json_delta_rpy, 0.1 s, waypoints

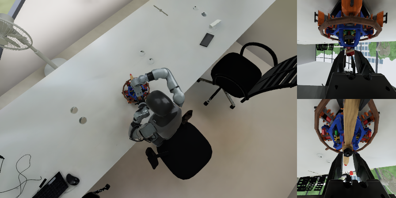R 324 -24 172, 25 -9 -96, 34 94 0, 22. L 242 8 144, 80 -34 -50, 39 92 0, 22. Camera -76 196 1235, 23 -20 -95, -68 -74 -1

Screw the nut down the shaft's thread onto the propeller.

{"right": {"position": {"x": 1.0, "y": -2.7, "z": -1.4}, "rotation": {"roll": 1.2, "pitch": 0.3, "yaw": -28.0}, "grip": 0.00}, "left": {"position": {"x": -0.2, "y": 0.2, "z": -0.3}, "rotation": {"roll": 0.3, "pitch": -0.3, "yaw": 0.4}, "grip": 0.00}}
